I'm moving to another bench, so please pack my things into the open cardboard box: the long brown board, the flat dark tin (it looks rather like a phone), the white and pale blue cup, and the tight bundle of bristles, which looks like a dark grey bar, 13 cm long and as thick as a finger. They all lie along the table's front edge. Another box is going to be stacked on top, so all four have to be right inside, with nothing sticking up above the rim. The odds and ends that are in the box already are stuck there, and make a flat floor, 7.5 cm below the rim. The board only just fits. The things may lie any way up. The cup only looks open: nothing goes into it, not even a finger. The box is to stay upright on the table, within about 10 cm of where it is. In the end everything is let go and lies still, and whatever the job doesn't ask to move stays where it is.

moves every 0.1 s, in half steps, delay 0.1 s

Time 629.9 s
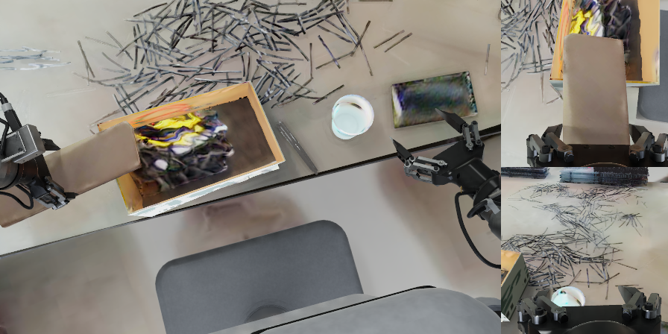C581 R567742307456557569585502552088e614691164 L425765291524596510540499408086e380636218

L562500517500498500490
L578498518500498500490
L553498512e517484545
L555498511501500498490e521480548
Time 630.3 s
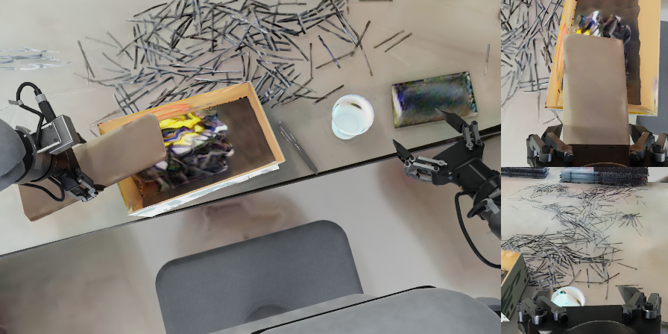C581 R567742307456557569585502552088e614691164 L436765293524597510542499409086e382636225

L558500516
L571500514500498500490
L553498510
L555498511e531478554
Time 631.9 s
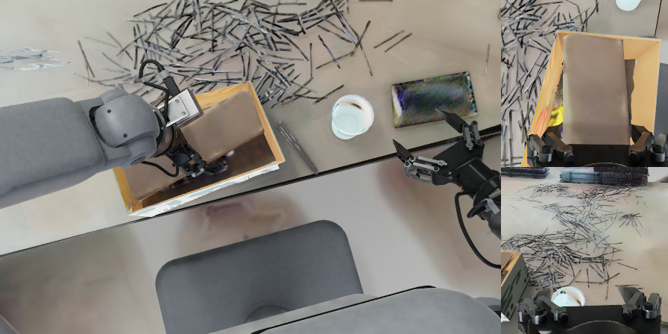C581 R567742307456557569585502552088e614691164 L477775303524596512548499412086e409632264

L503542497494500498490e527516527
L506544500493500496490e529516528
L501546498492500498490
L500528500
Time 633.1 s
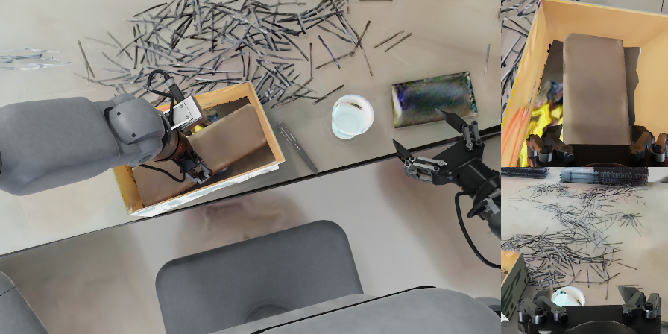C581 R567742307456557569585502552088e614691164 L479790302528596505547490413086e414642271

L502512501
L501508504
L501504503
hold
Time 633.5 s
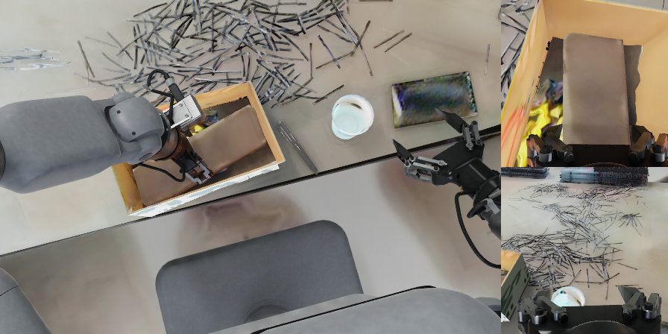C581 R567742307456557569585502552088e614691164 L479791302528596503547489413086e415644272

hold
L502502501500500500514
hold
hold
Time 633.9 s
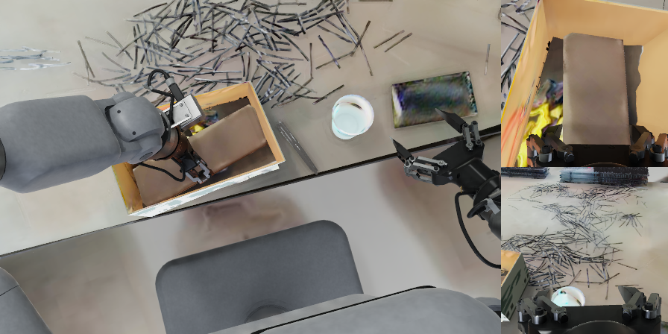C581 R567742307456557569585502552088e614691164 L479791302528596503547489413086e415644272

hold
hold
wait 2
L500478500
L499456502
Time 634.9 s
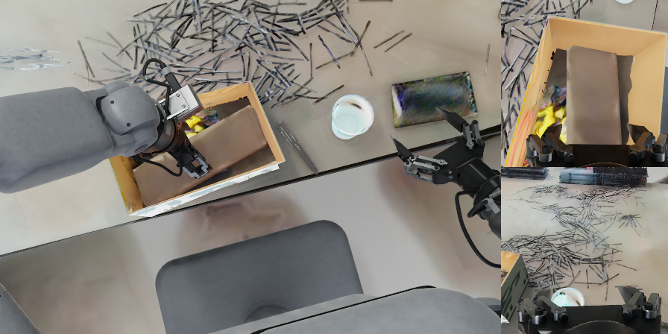C581 R567742307456557569585502553088e615690164 L479777303528596503547489413087e413632267

L485428502e496434472
L482436503e504436474
Re521478507 L464450495
Re525474508 L445458487
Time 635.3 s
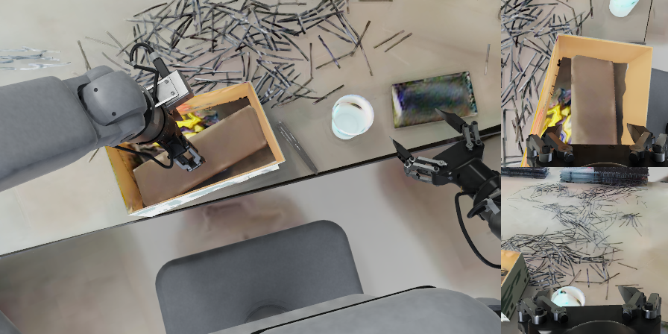C581 R567742308456557569585502552088e616688165 L476765303529596503547489412087e411622262

L447468490
L445478489
L436484484e480474462
L424486483e478474457
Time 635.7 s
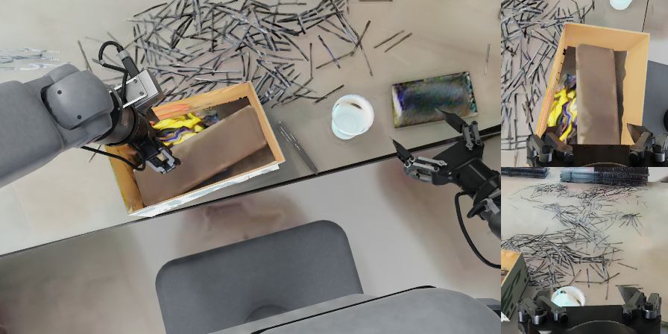C581 R567742307456557569585502553088e619686166 L464759301529596503547489412087e407617255

Re520478508 L452492487
Re520476508 L454492488
L442488484
L423486485
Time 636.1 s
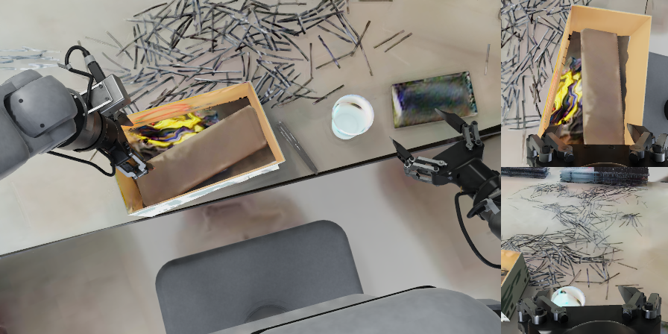C581 R567742307456557569585502553088e621684166 L455758299529596503547489412087e404614249

L450492491
R491528495495496496500 L452492493
R482558490488490490500e548486546 L441488488
R481572488485488487500e557488560 L424486487e467500446
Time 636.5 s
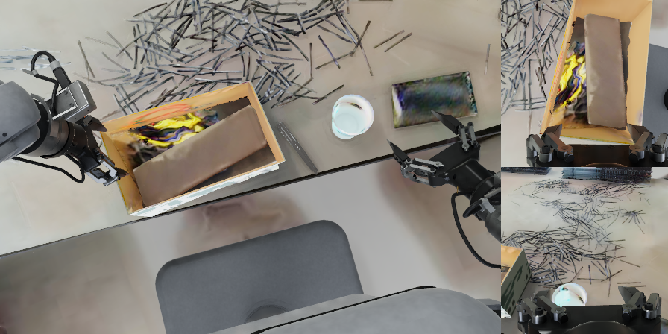C581 R565747306456561565583502555088e624683170 L442755296529596503547489412087e400612242

R488546490490492493500 L450490493e475502461
R486544498494494494500 L450490493
R479560500492492493500 L437486487
R477564499492492493500e537510564 L426488488
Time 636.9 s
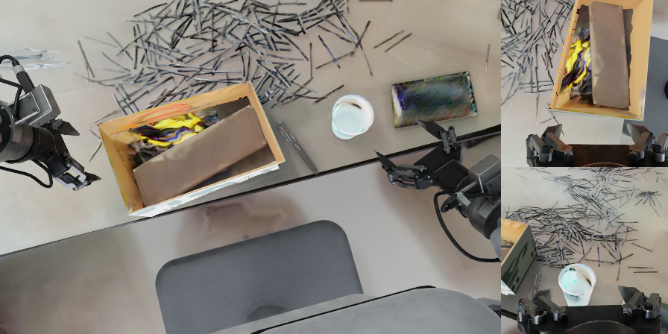C581 R561759305455568558580501560088e631684179 L431753294529596503547489412087e396612235

R487544500495496494500e531498549 L450492491
R484534503 L460492494
R482532509 L463492493
R486530510 L462494494e486506472
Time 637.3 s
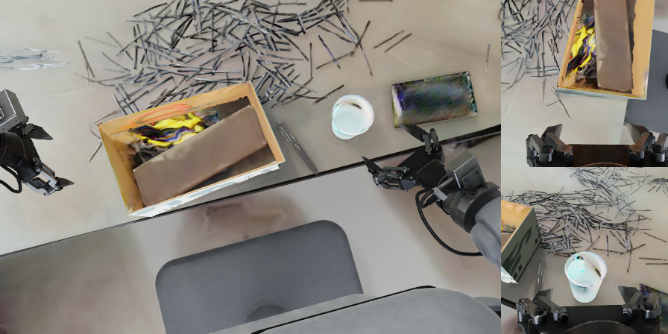C581 R557767305456570556579501562088e635686187 L422751292528596503547489412087e393612229

R491524508498498499500e515502534 L469494492e487506475
R494520506e518496535 L476494495
R494516506 L480496498
R495514503 L484498497
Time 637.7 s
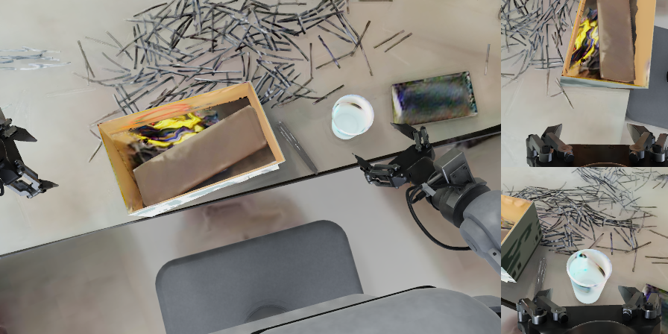C581 R555771307455571555578501562088e637688192 L417751291528596503547489412087e392612226

R497512503 L485498495
R496512505e512494523 L485498495
R496512505e513492525 L485498495
R497510503 L487496496
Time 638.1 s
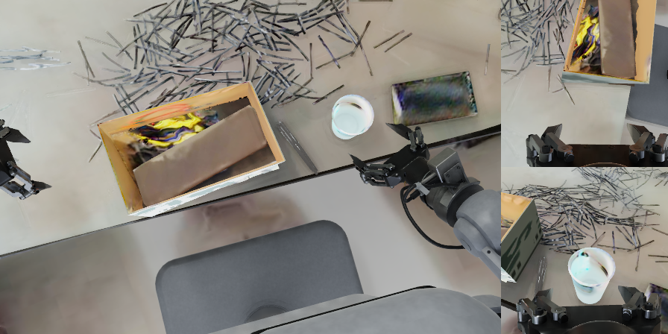C581 R554773307455571555578501562088e637689195 L415750291528596503547489412087e392612225

R499506502 L490498497
L494500498
hold
hold
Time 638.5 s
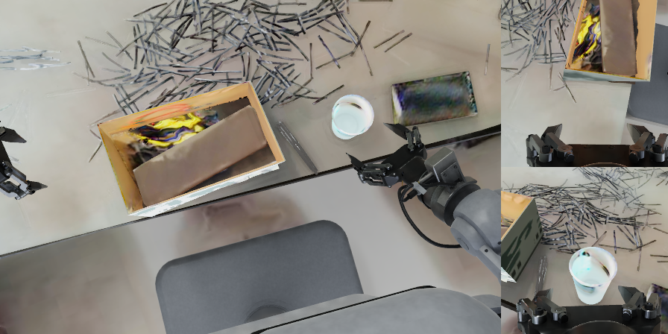C581 R554774308455571555578501562088e638689196 L414750291528596503547489413087e391612225

hold
hold
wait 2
R492524512
R482544526
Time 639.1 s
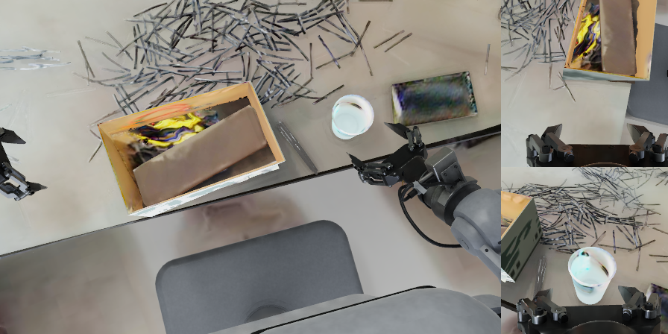C581 R554775308455571555578501562088e638690197 L413750291528596503547489413087e391612225

R479550533
R479548533
R482544532e488540540
R482538530e488534538
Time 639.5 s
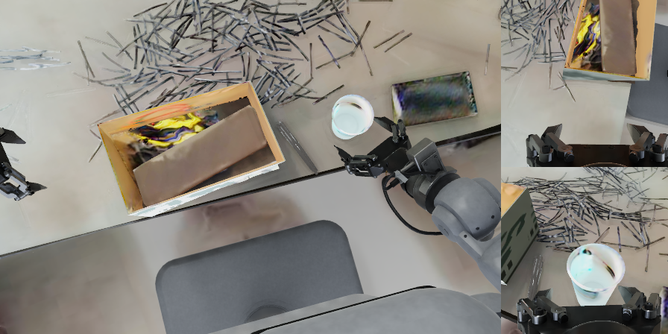C581 R549786315455571555578501562088e634700204 L413750291528596503547489413087e391612224

R481534528
R481532528
R488520517500500500460
R496506507500500500460
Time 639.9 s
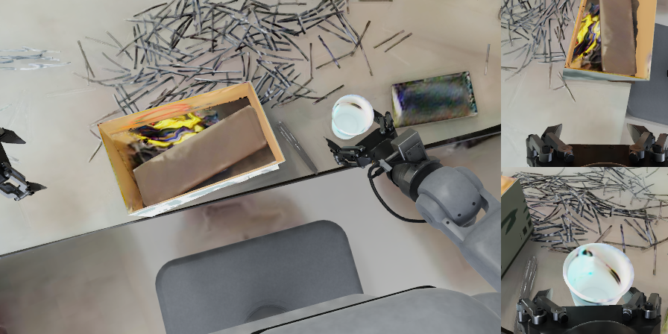C581 R546791319455571555578501562078e632705209 L413750291528596503547489413087e391612224

R497500501500500500460
R498500499500500500460
R498500499500500500460
R498500499500500500460
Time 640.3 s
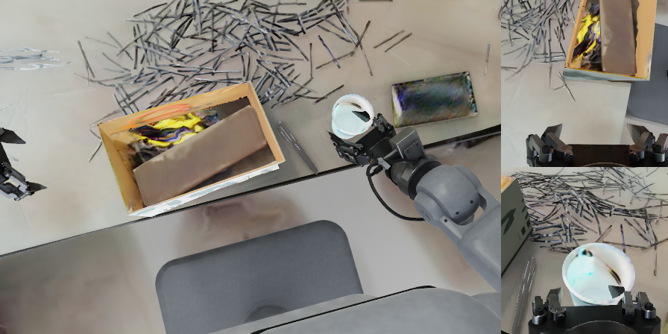C581 R546792320455571555578501562063e632706209 L413750291528596503547489413087e391612224

R498484499
R500470500
R499440502e526466510
R499420502e533454514
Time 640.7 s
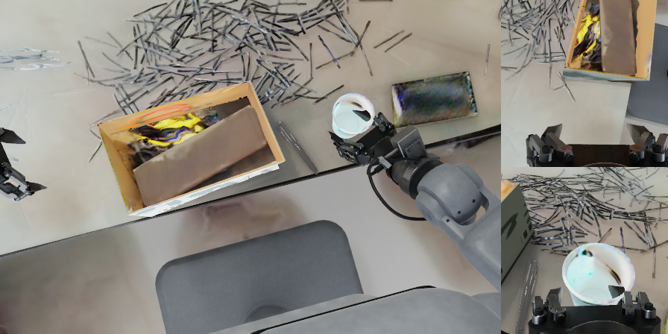C581 R546786319456571554579502561063e633704210 L413750291528596503547489413087e391612224

R495442503
R494478500
hold
hold
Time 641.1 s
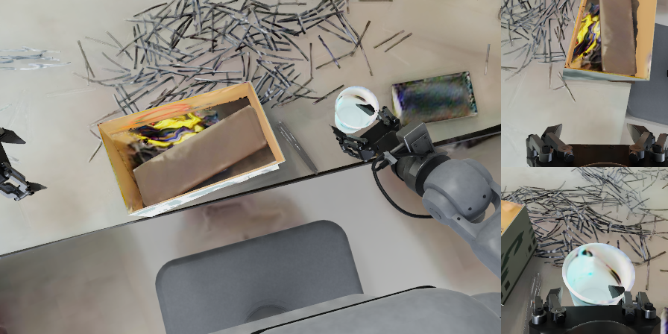C581 R545779320456571555578501562063e635701211 L413750291528596503547489413087e391612224

hold
R492488498487508507490
R487474496477518512490
R479458506476522516490
R478460504476520518490e501506530
R479460506476520516490e530472559
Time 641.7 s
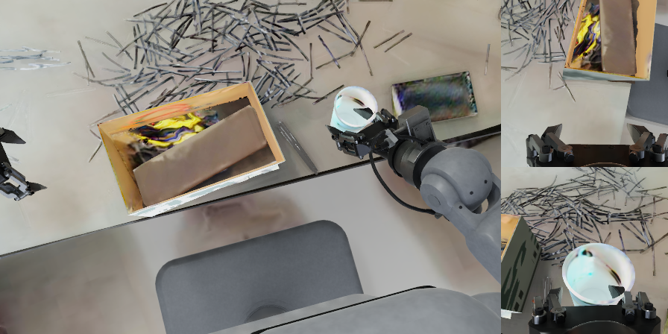C581 R542774318455576547585522547063e633704212 L413750291528596503547489413087e391612224

R483464501475520513490
R480464498474520515490
R481464500476520516490e513484546
R482464503477518514490e510488543
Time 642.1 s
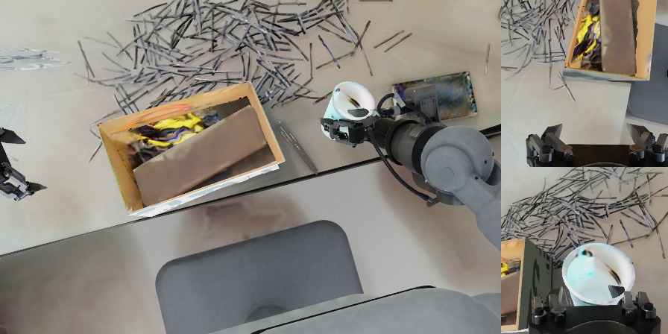C581 R538767317453580538588539527063e636701221 L413750291528596503547489413087e391612224

R481466500475518513490
R479464502474520515490
R476464503476522518490e511480545
R468470503476522516490e514472557
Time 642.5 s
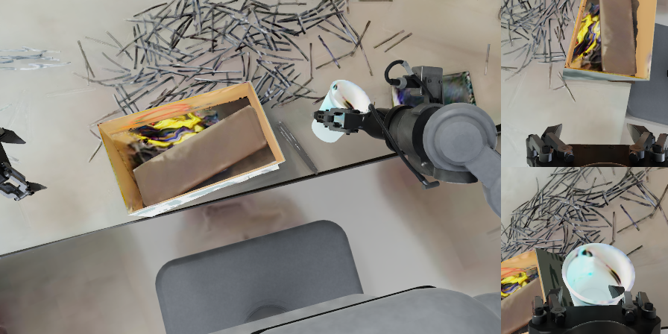C581 R533760316448580529584553505063e636702229 L413750291528596503547489413087e391612224

R461480498476520511490
R440482496475518513490
R430486495476518516490e469536547
R448490499484512512490e481518536
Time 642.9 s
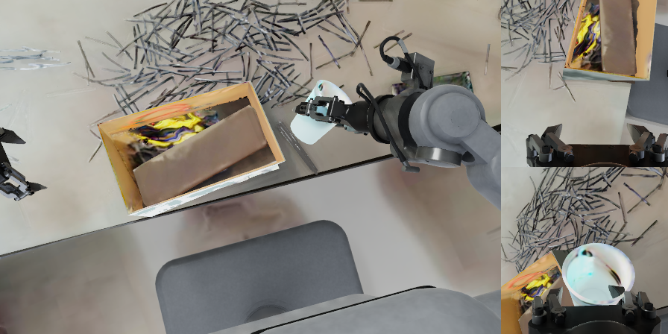C581 R525757315445580522579559485063e634703237 L413750291528596503547489413087e391612224

R451496497487510508490
R437498495485514508490
R425498491482514511490
R455496497489508507490
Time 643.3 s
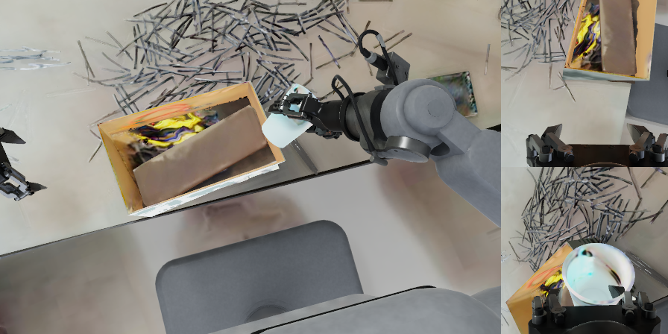C581 R513757314441579518573561470063e627711243 L413750291528596503547489413087e391612224

R457498497490508505490
R439498496485512508490
R423498491482512511490
R455500497489508507490
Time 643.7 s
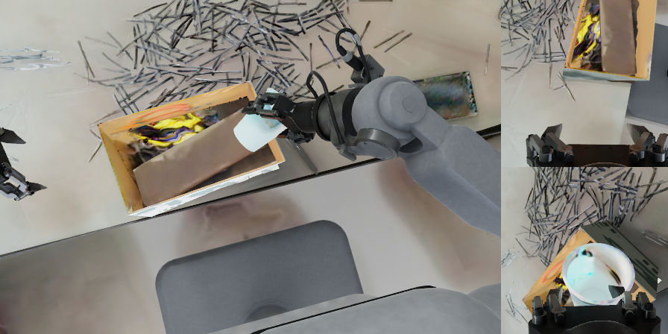C581 R499757312438577514566562457063e617719247 L413750291528596503547489413087e391612224

R455500497489508507490
R439500496484512510490e460520521
R425498491482514511490e452524525
R454498498490510505490
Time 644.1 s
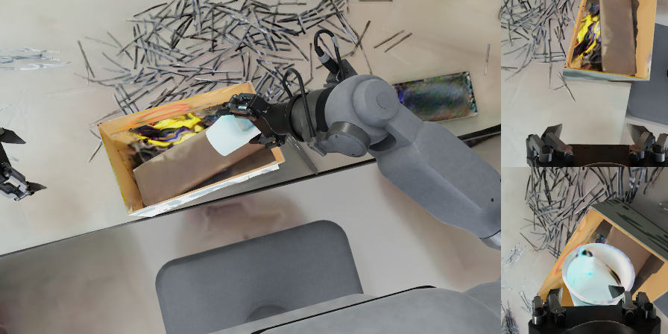C581 R488757311434574512558560445063e608725250 L413750291528596503547489413087e391612224

R453498496489508507490
R439500496485512508490
R426502490482514511490
R455500497489508507490
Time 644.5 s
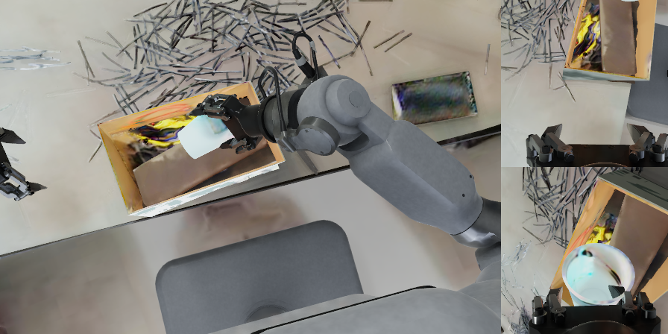C581 R476756309430571510550558435063e599729252 L413750291528596503547489413087e391612224

R456502499490508505490e471508512
R438500498485512508490e457514512
R424498489482512511490
R453500496487510507490
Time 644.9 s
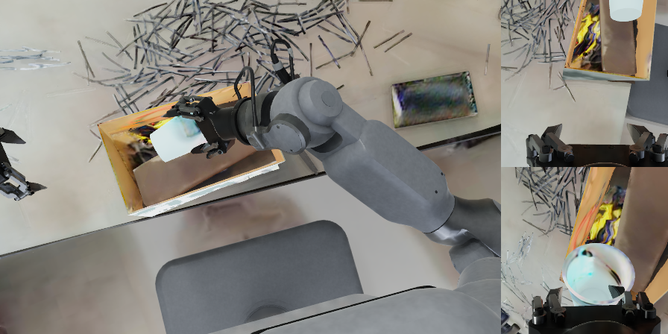C581 R464756308427568508542553426063e590733253 L413750291528596503547489413087e391612224

R455504497489510507490
R440508496485512508490
R438512491485510508490
R456534499490508505490
